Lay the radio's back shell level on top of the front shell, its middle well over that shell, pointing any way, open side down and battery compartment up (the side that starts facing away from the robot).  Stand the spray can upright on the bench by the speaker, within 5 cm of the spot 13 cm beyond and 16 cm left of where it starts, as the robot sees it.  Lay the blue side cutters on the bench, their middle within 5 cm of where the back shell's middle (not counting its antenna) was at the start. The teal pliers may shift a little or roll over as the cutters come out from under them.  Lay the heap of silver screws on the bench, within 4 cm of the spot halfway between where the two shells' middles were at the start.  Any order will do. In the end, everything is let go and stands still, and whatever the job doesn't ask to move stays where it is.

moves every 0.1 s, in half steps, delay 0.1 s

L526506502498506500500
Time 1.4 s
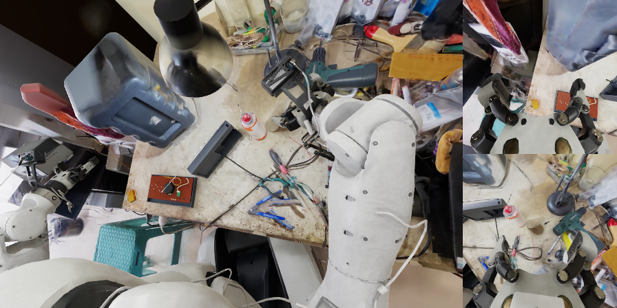C564 R489629317451560563578499562121e505610203 L319624293491559580599501511120e313607168

L552512501494514502500
L570512502494518502500
L572510504494518502500
L576512503494518502500
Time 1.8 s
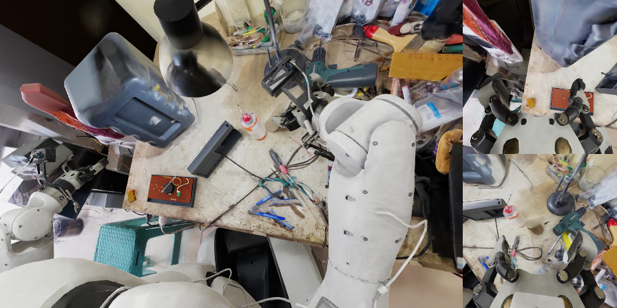C564 R489629317451560563578499562121e505610203 L330626293497562578600502502120e313607170

L548506503496512502500
L550506503496514502484
L562508504494516502484
L574512503492518502490
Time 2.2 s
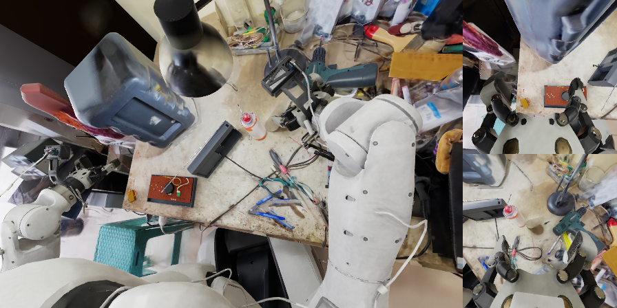C564 R489629317451560563578499562121e505610203 L341628293505566575600503491110e314608174

L550506503496512502500
L550508503496512502488
L562514504494516502488
L574514505494520502492
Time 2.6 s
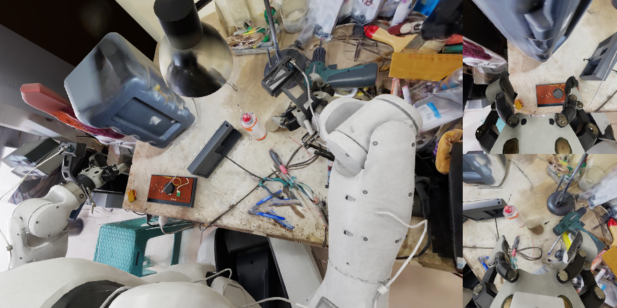C564 R489629317451560563578499562121e505610203 L355631293513569571598504479095e316610180

L548508503496512502500
L548510503496512502488
L560516504494516502488
L572518502492518502493
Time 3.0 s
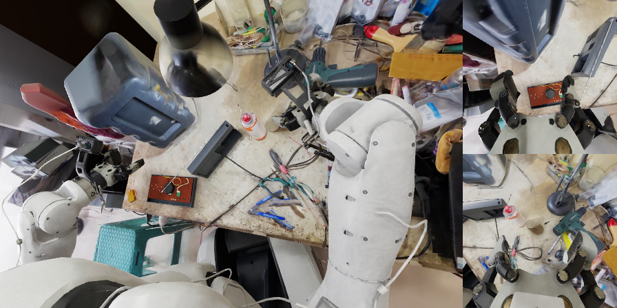C564 R489629317451560563578499562121e505610203 L365633293518572567595504470086e319611185

L548510503496512502500
L548510503496512502488e502496532
L560518502494516504488e506496540
L572520502494520504493
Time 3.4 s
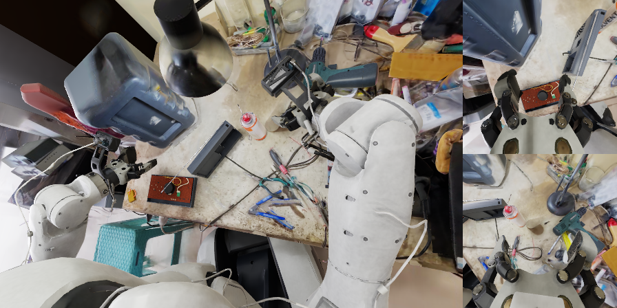C564 R489629317451560563578499562121e505610203 L377636294524575562592504460075e321612192

L550512503496512502500
L548514503494512500495
L560518502494516502495
L570522500494518502500
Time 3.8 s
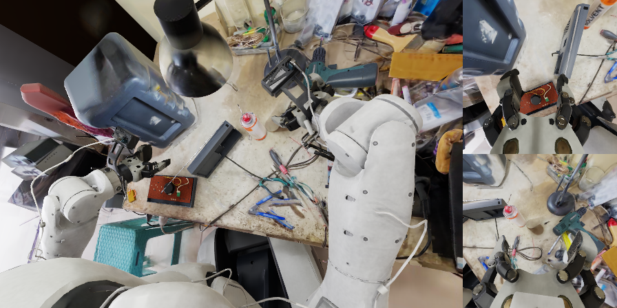C564 R489629317451560563578499562121e505610203 L390640294530578555586502449067e325612199

L548514501496512502500e510492535
L544512503494510502500e508490537
L546514505496512504500
L548514503496514502500
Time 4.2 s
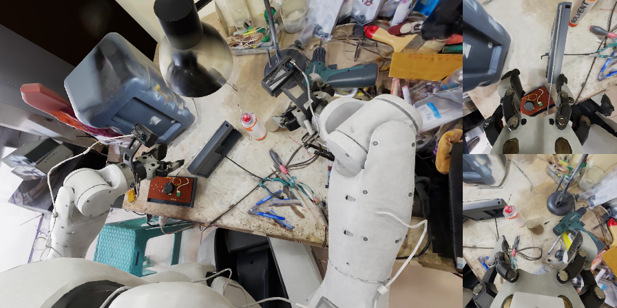C564 R489629317451560563578499562121e505610203 L401643294534580549581501441067e329611206

L538512500496512502500
L530508502498508502500
L518504501
L516504501498504500500e497490520
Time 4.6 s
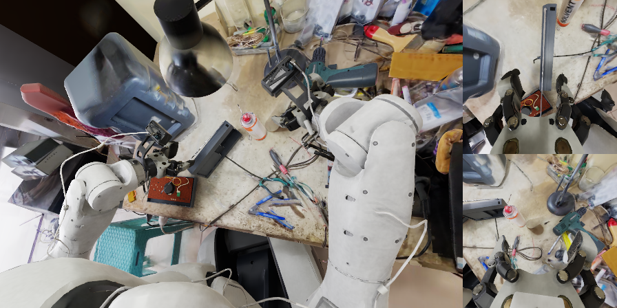C564 R489629317451560563578499562121e505610203 L406645294536582545577501437067e332611209

L516504501e495488522
L512504503500504502500
L512506501
L516504503498504500500
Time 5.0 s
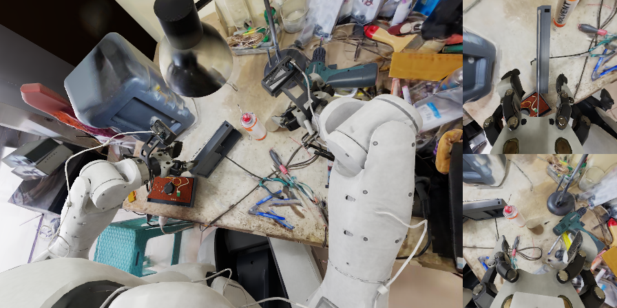C564 R489629317451560563578499562121e505610203 L410646294537582543576500435067e333609212

L516502503
L512502503498504502500
L506500500e495492514
Le491492509
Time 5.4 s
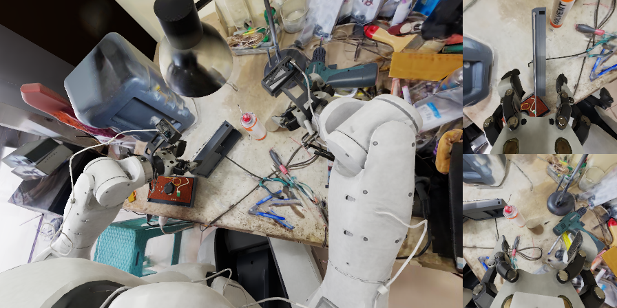C564 R489629317451560563578499562121e505610203 L412646294538583541574499433067e334609214

hold
hold
hold
L509520511500498500500
L517540519
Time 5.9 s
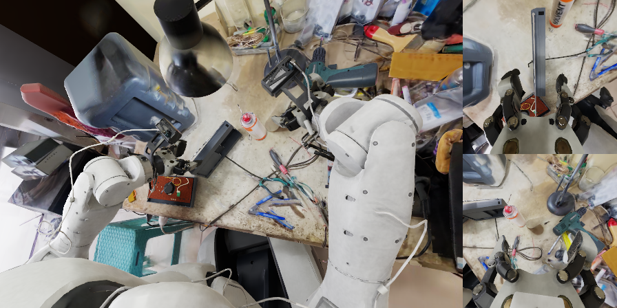C564 R489629317451560563578499562121e505610203 L413648295538583542574500433067e334608215

L523552521500498500500
L523550523
L515532513
L511524511
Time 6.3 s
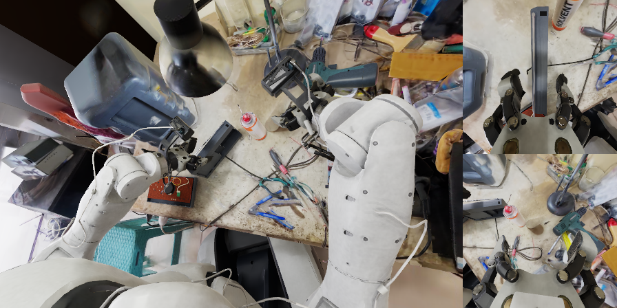C564 R489629317451560563578499562121e505610203 L416657299537583542575499434067e338608217

L515526515
L509518509
L504506502500500500460
L502498502500500500460
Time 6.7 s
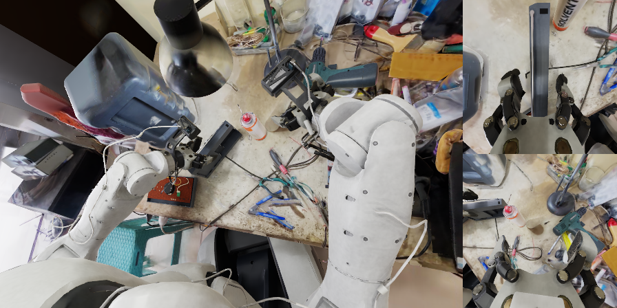C564 R489629317451560563578499562121e505610203 L418660301537583542575500434053e341608218

L502500500500500500460
L502500500500500500465
L502500500500500500465
L502500500500500500465
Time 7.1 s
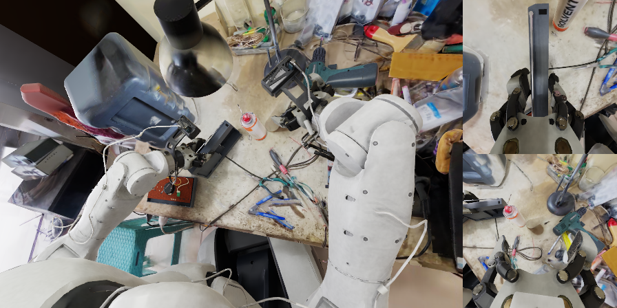C564 R489629317451560563578499562121e505610203 L418660301537583542575500434036e341608218

L502484500
L502468500
L504456502
L502454504
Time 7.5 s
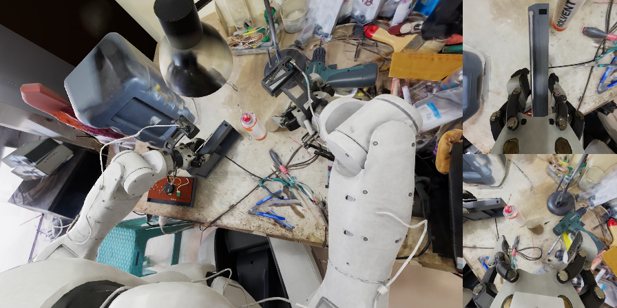C564 R489629317451560563578499562121e505610203 L418657300537583541575500434036e341608218

L502472504
L500488504
L500496502
L500496502
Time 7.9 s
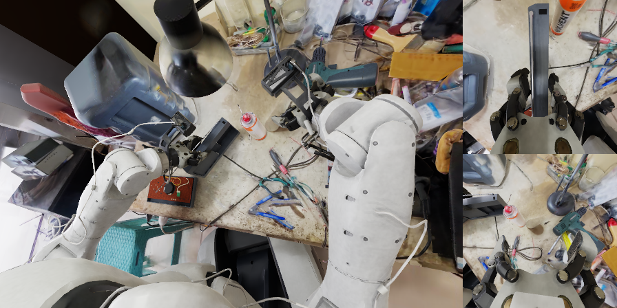C564 R489629317451560563578499562121e505610203 L418653301537583542575500434036e340607219

L500496502
L500496502
L500496502
L500496502
L500496502
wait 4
L488492493506502506490
L475486484513506511490
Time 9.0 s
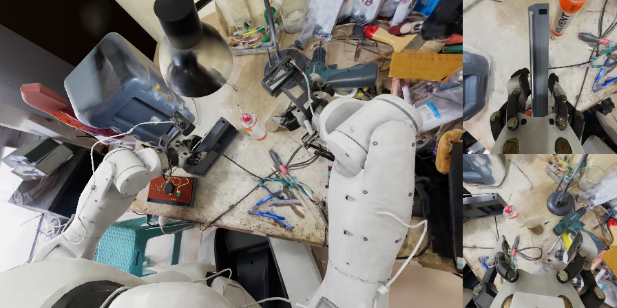C564 R489629317451560563578499562121e505610203 L418652301537583542575501434036e339607219

L463484476521510517490
L456486467525512522490
L456490461527514522490
L454496459529514520490
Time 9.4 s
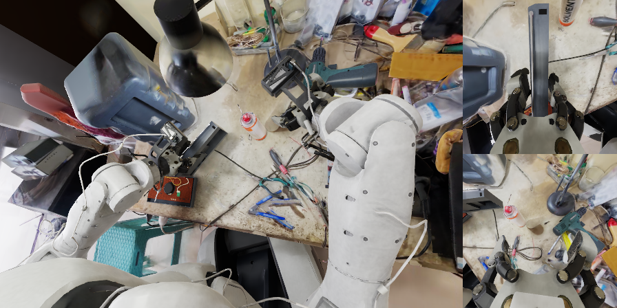C564 R489629317451560563578499562121e505610203 L408648296528578555568525431036e329607214

L452504459529514520490
L451508457527514520490
L449512455527514520490
L447516453527514520490
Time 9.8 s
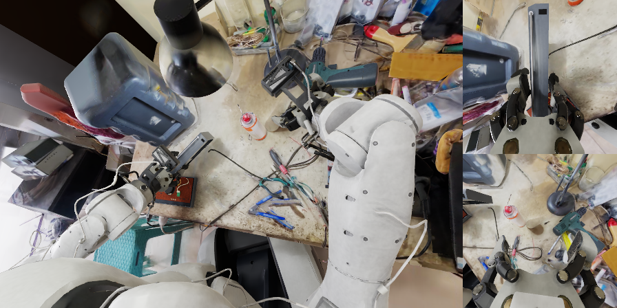C564 R489629317451560563578499562121e505610203 L398648290523570568557547433036e317606206

L447520451527514520490
L447522451527512518490
L468518466515508511490
L468520464513508511490
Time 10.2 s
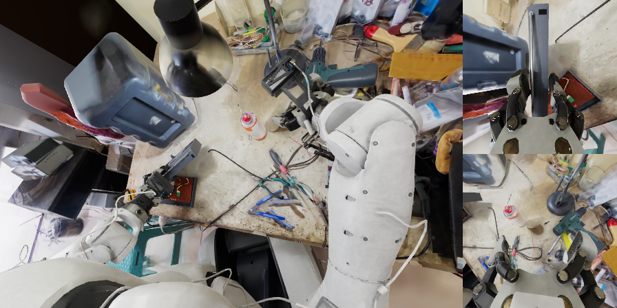C564 R489629317451560563578499562121e505610203 L387650282521558579545566440036e305601196

L456514463525512514490
L462524464515508513490
L462528462513508513490
L456522459523510515490
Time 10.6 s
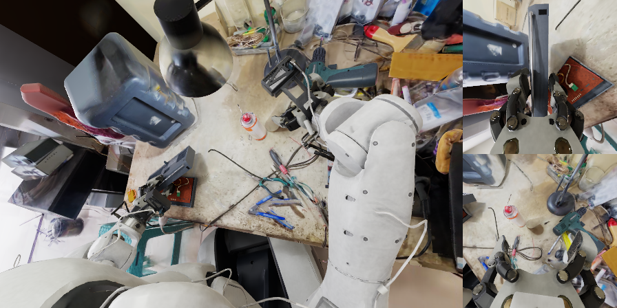C564 R489629317451560563578499562121e505610203 L380652277522547585535578448036e300597189

L460528464515506513490
L464530464515508513490
L460524465525512516490
L466530468513508513490
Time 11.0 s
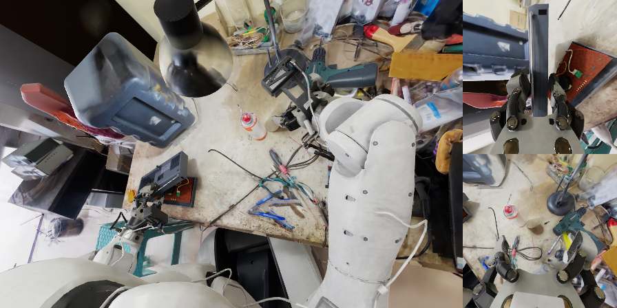C564 R489629317451560563578499562121e505610203 L372655271524535591524588460036e296594184

L476530472513508511490
L479524477521510511490
L476536474515508515490
L487532483511506511490
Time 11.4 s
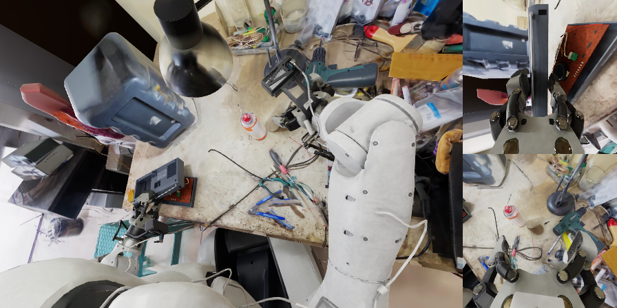C564 R489629317451560563578499562121e505610203 L366660266527525593514595471036e295594181

L497524490512504507490
L500522492510504507490
L500518492504504504490
L502514494e509510487
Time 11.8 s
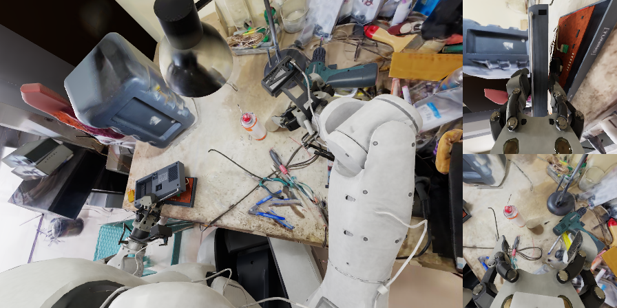C564 R489629317451560563578499562121e505610203 L364664265528519594508597478036e298596180

L504514496e511512487
L502518496
L502518498
L504512498
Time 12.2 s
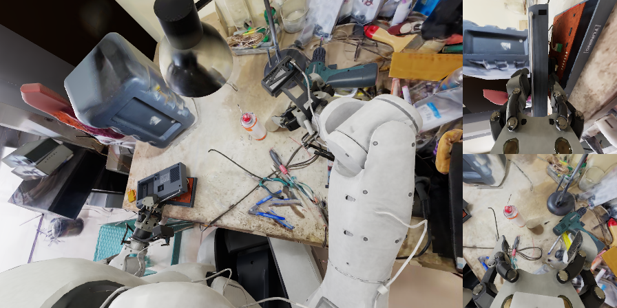C564 R489629317451560563578499562121e505610203 L364667265529519594507597478036e299597179

L502506498500500500515
L502502496500500500515
L502502496500500500512
L504502496
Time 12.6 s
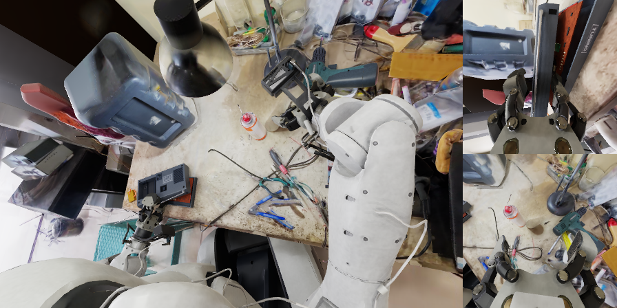C564 R489629317451560563578499562121e505610203 L364667265528519594507597478049e299598179

L504502496
L504502496
L504502496
L504502496
L502502496
hold
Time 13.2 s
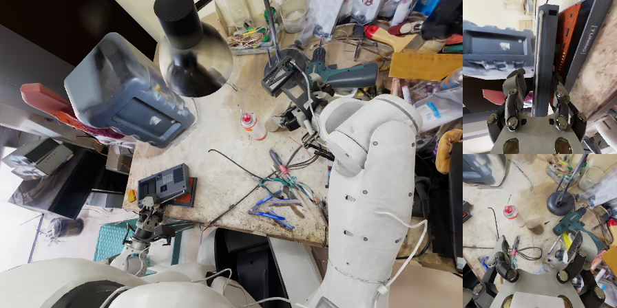C564 R489629317451560563578499562121e505610203 L365668264528519594507597478049e299598179

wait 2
L500502500494500498500
L500502500486500495500
L500498500482500495500
L498496500482500495500
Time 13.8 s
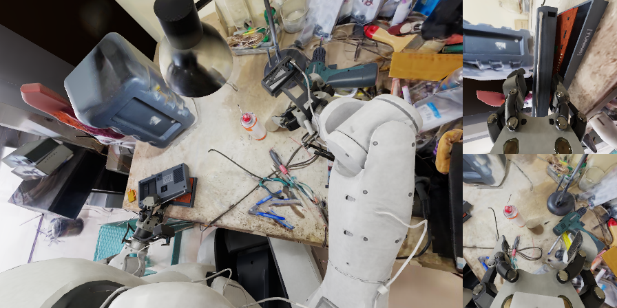C564 R489629317451560563578499562121e505610203 L365668264529525592510595471049e298597179

L505496482490502495500
L510496467
L515502449
L516504443
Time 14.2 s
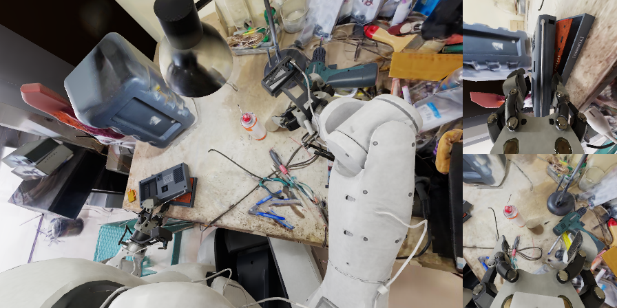C564 R489629317451560563578499562121e505610203 L367667259530529591512593466049e296594177

L483496449
L453486457
L456488473
L470488474
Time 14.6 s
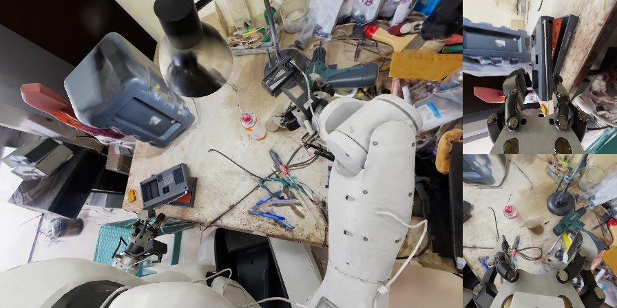C564 R489629317451560563578499562121e505610203 L362665251530530591512593466049e293589173

L472484474
L470488474e485470475
L475490478e489476475
L479492483
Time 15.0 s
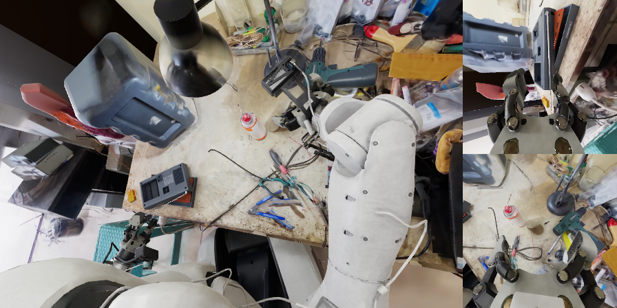C564 R489629317451560563578499562121e505610203 L357662247530530591512593466049e290584170

L487494491
L487484491
L483474487
L487482489
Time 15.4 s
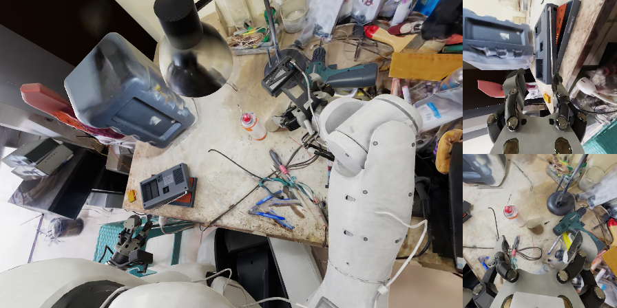C564 R489629317451560563578499562121e505610203 L354659245530530591512593466049e288581168

L494496494
hold
L498502498
hold
L498502498
L498502498
L498502498
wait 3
R496510494498498496500e502496494
R486540473493492486500e511488481
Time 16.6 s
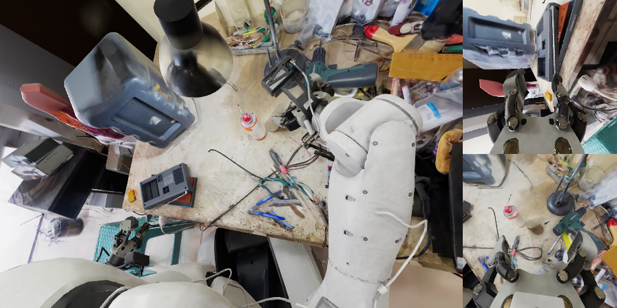C564 R490629317451560563578498562121e506610203 L353658244530530591512593465049e287579167

R467576442483482475500e522474461
R453604409478474465500e531460448
R443618378474466460500e536446438
R435622346472458462500e538436436
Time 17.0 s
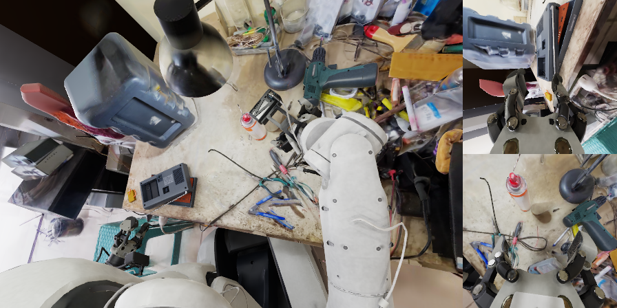C564 R484645304458576550568490573121e510604195 L353658244530530591512593465049e287579167

R435612324474452466500e538426438
R435592312474450474500e537422446
R437568314475454482500e533424458
R444544330479460491500e526430466
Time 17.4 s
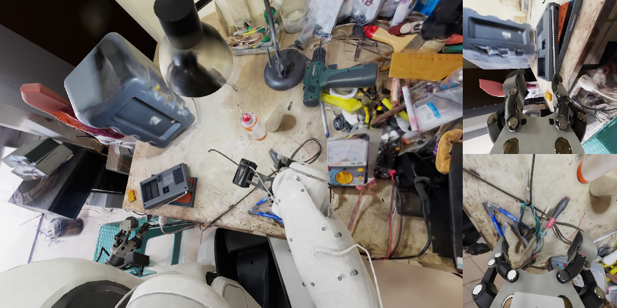C564 R471666270466591523538491592121e517590184 L353658244530530591512593465049e287579167

R456524363484468497500e520444475
R475510414490480497500e511466487
R488504463494492500500e504486496
R496500492
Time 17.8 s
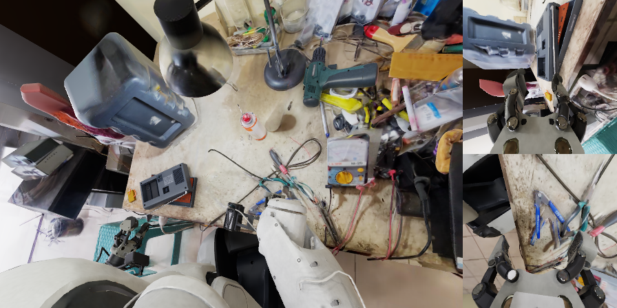C564 R464670247466594508520499598121e521581180 L353658244530530591512593465049e287579167

hold
hold
hold
R498510500500500500475
R496522502500498500475
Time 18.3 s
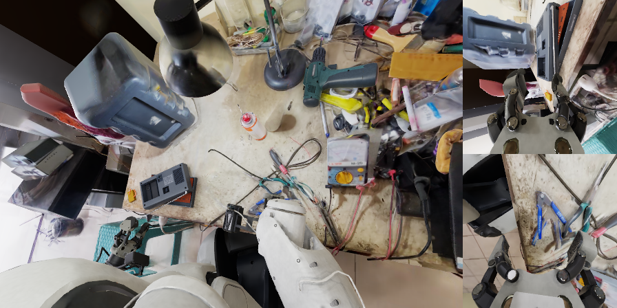C564 R464671247466594507519499598112e521581181 L353658244530530591512593465049e287579167

R492526502500498500462e522500533
R492524502500498500475e526496538
R492522498498496500465
R492522502500498500477
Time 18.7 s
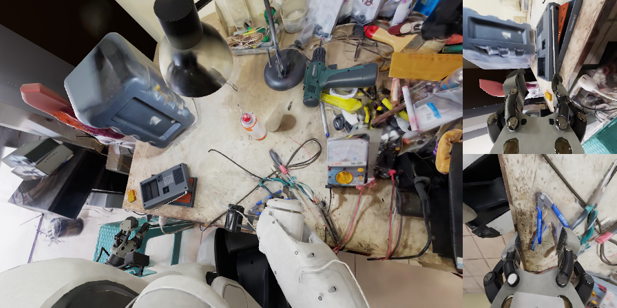C564 R463675247466594506518500598070e524581185 L353658244530530591512593465049e287579167

R492520504502500500468
R492520502500500500478e505506518
R490522501500500500485e505510520
R490524501500500500495
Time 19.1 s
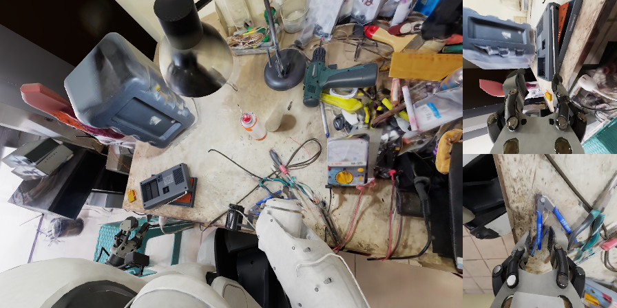C564 R461680247466594507517499599032e524584188 L353658244530530591512593465049e287579167

R494516502500500500469
R496506502500500500470
R498500500500500500484
R498500500500500500490
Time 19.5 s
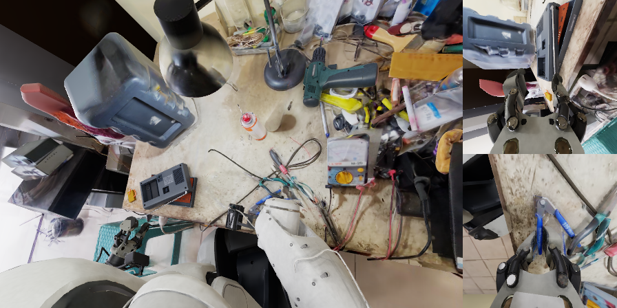C564 R461682248466594507517499599011e524585189 L353658244530530591512593465049e287579167

R498500500500500500490
R498500500500500500490
R511500491
R521498479
R532498474
R532498474
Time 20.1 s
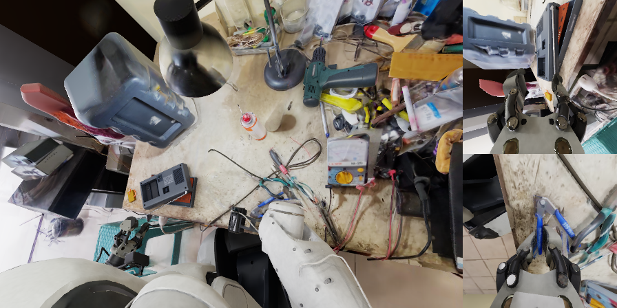C564 R463682245466594507517499599011e524582187 L353658243530530591512593465049e287579167

R527484480
R521468483
R511460491
R504458496
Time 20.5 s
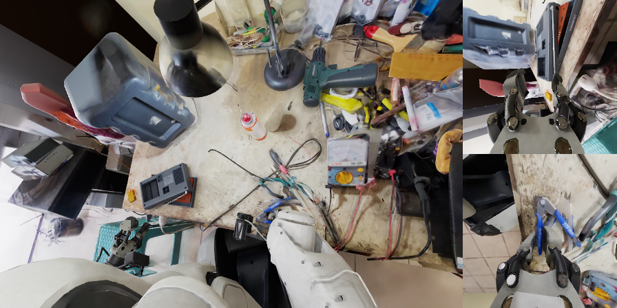C564 R468678241466594506517499599011e526575184 L353658243530530591512593465049e287579167

R500476500
R500492500
hold
hold
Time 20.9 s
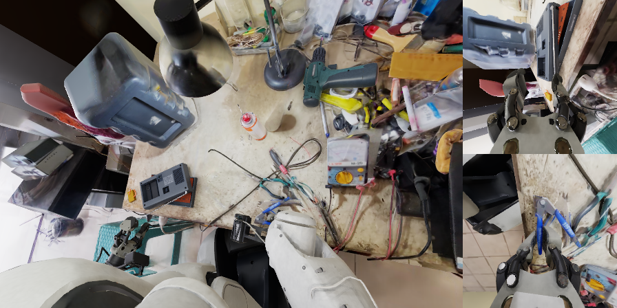C564 R468674241466594506517499599011e527572183 L353658243530530591512593465049e287579167

hold
hold
R483492517502504502490
R464486532504506502490
R447488547504508502490
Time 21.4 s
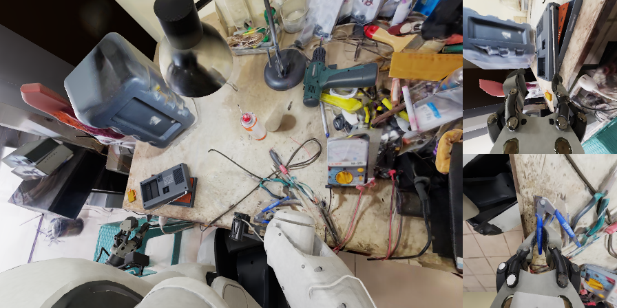C564 R467673243466594507519499598011e526574184 L353658243530530591512593465049e287579167

R443496551504508502490
R441498554504506502490
R443502555502506502490
R442506557504506502490
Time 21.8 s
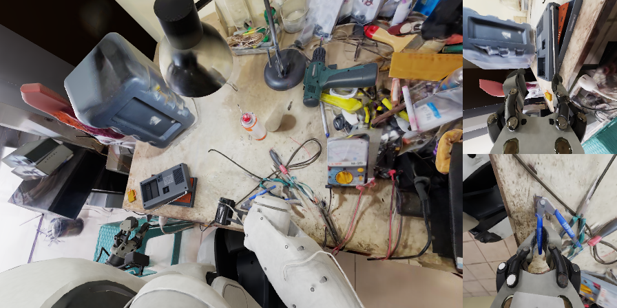C564 R456672252467594511524498597011e523585189 L353658243530530591512593465049e287579167

R444508557504506502490
R464504536
R464504538500504502490
R455508543498506502490
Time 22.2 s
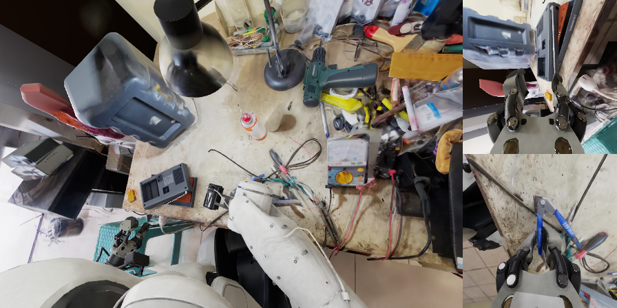C564 R447674262467594512528497596011e517598197 L353658243530530591512593465049e287579167

R442506557502506502490
R464504538
R462500536500502502490
R455504543498504500490
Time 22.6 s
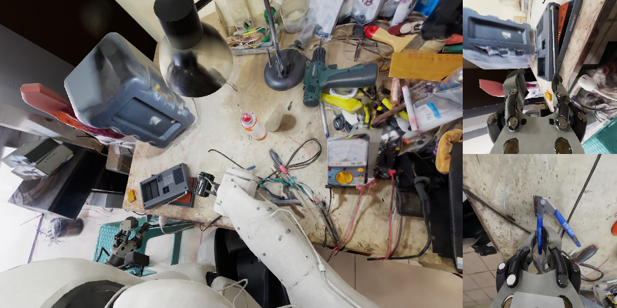C564 R439675269467593514531497595011e510606203 L353658243530530591512593465049e287579167

R444502557500506502490
R464500536
R464500536500502502490
R455504541498504500490
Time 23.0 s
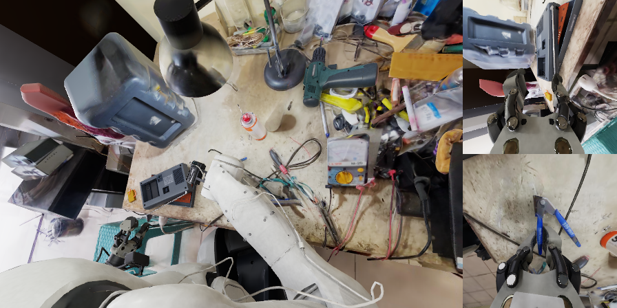C564 R431676277467593514534498594011e502613210 L353658243530530591512593465049e287579167

R451502545e465520556
R462500534500502500490e479510549
R474506528500502498490
R477512523
